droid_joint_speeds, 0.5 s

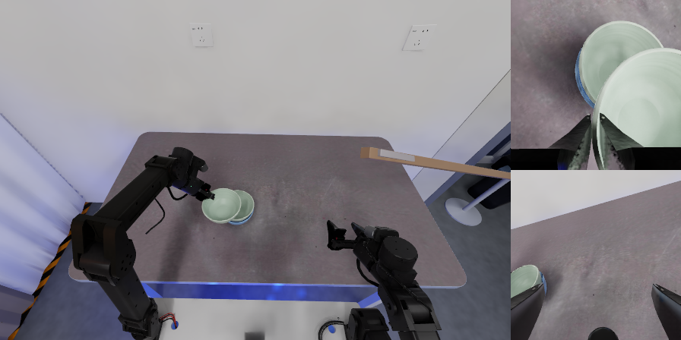R joints 3 24 32 -26 -14 18, 239 -247 237, 90 28 -34, 15 -92 -36, 89. L joints -9 100 85 -55 25 21, 384 170 153, 22 -46 -86, -60 -76 25, 6. Camera -74 11 822, 66 0 -75, 2 -100 2

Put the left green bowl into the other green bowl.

[0.00, 0.00, 0.00, 0.00, 0.00, 0.00, 0.00, -0.09, 0.37, 0.44, -0.10, 0.02, 0.05, 1.00]
